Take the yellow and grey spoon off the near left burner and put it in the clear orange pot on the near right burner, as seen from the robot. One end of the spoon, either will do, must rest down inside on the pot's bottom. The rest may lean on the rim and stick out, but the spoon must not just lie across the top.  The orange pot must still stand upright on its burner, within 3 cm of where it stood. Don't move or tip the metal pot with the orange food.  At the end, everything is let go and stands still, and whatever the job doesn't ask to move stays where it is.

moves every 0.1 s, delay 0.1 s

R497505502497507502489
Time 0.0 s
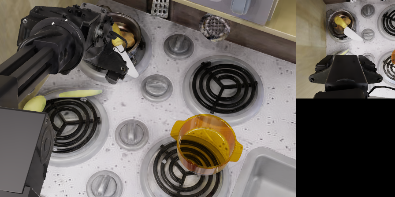C559 R482632339496592538411479541057

R496507508495515504489
R494509508494516504494
R494511509494516504500
R494512509493516505500
R495512509493516505500
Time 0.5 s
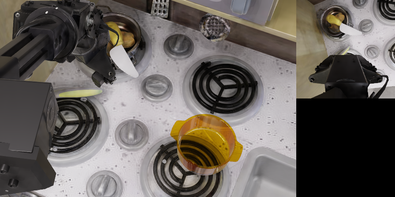C559 R479636341497596527429479567046

R495513509494516504500
R496513508494516504500
R496513508493516504500
R496513508493517504500
R496514508494517505500
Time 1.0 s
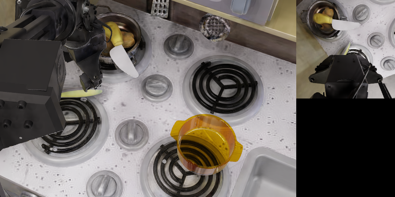C559 R476642343496599514452485587046

R496514507494517505500
R498509506496511503500
R499508506497509502500
R499508506497512503500
R499510505497512503500
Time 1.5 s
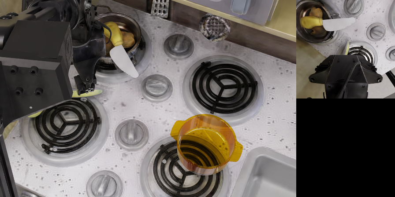C559 R474646345493600506469492595046

R500506505498508502500
R501505504498508502500
R501507505498510503500
R501508505498511503500
R501509504497511502500
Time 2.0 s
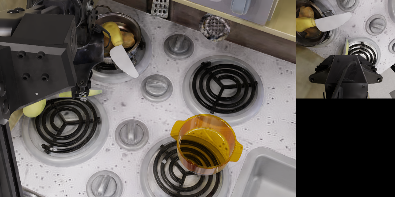C559 R473649345489599501481497598046

R502505505499507501500
R502502504500504501500
R502501504501504501500
R502501505501503500500
R503501504501503500500
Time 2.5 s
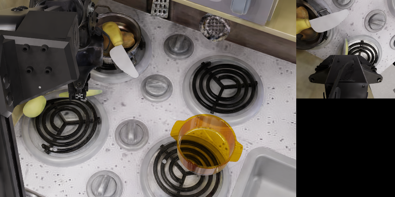C559 R472650345488599499484499599046

R503501504501503500500
R502501503
R501500502
R500499502
hold
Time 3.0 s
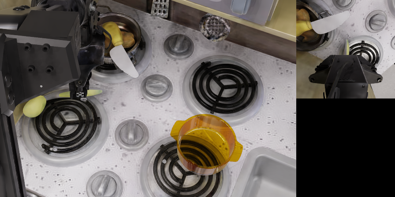C559 R473650346488599499486499599046

hold
hold
R501507500
R501513499
R500514498
R500511498
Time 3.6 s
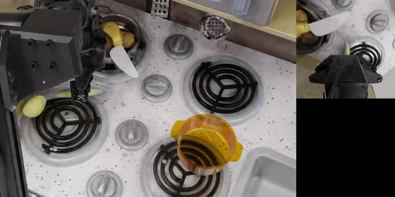C559 R473654346488599499488499599046

R500509498
R500508499
R500506498
R500506498
R500507499
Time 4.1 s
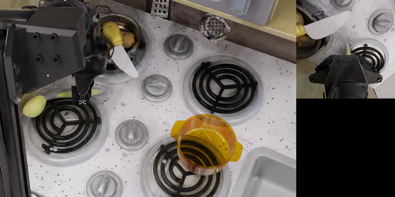C559 R473657346488599500489499599046

R500507499
R500504498500499500460
R500502498500499500460
R499501499500499500470
R500500499500499500488
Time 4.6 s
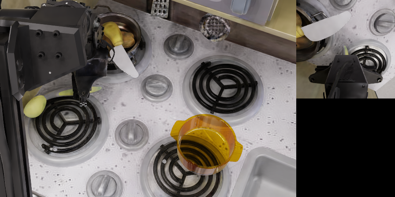C559 R473659346488599500489499599013

R500500499500499500488
R499501499500499500488
R500500500
hold
hold
hold
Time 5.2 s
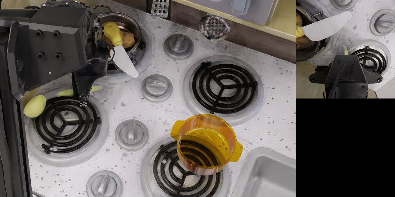C559 R473659347488599500489499599013

R507478498502498498490
R515456496503496495490
R529452493506492490490
R540456491509490486490
R540470488507492488490
R536479490507494490490
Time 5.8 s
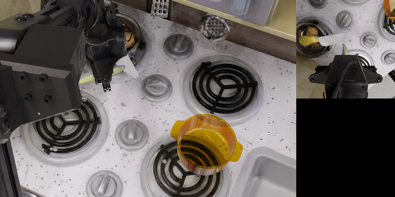C559 R487641343503600509474492596013

R534483489506494490490
R522489492503497494490
R523491493504497494490
R531492491505493491490
R536490488505494490490
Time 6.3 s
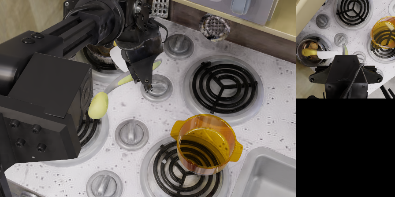C559 R501637340514597520462487592013

R523492491503498494490
R523494492503497494490
R532496490505494491490
R535495488505495491490
R524496490503498494490
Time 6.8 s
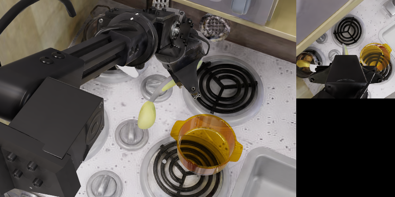C559 R516635337524592530451485586013

R519498492502500497490
R518499493501499497490
R518499492501500498490
R515499494
R512500496501500499490
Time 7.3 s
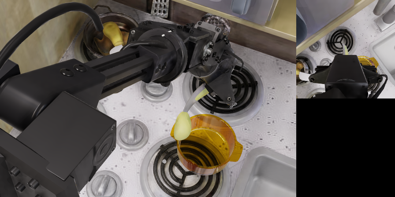C559 R524634333528590533448486584013

R510499497
R509500497
R508501497500500499490
R509499498
R508499499
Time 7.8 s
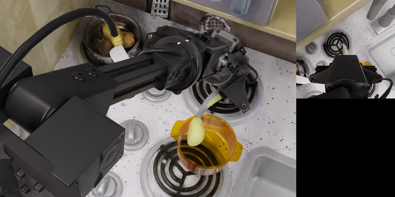C559 R528635332529590534446486583013

R506499500
R503500500
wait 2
R501498501
R501499501
hold
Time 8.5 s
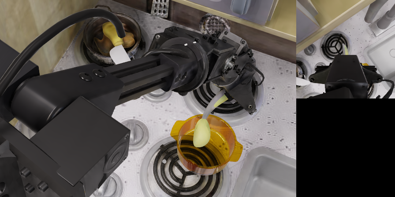C559 R529634332529589534446486583013

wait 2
R500509497
R499518495
R497521494
R496519493
R496515494
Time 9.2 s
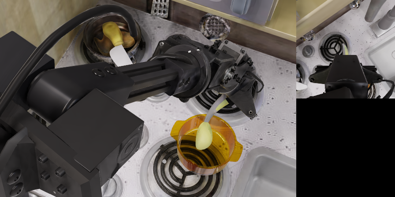C559 R530640332531588536446485583013

R497512495
R497509496
R497509496
R497509496
R496510496
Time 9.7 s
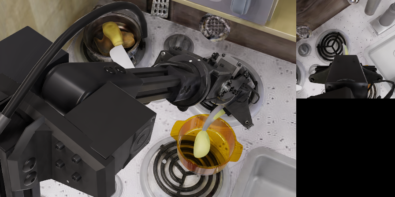C559 R530644331531588536446485583013

R496510496
R497507496
R497504498
R498502498
R498502498
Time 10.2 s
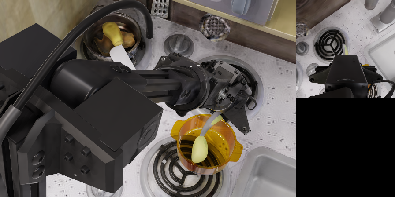C559 R529646330530588535446485583013

R498502498
R498502498
R498502499
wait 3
R500500500500500500522
R500500500501500500522
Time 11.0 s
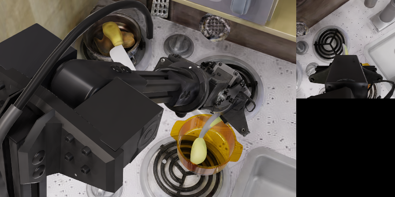C559 R529646330530589535446485583018

R500500500500500500516
hold
hold
hold
hold
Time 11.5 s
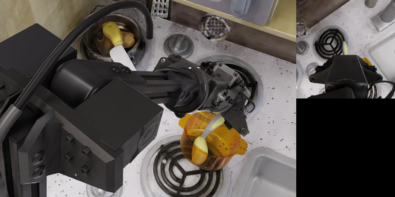C559 R529646330530589536446485583033

R497482496
R494464493
R493449492502500498523
R493442493503500498523
R495464496502500498512
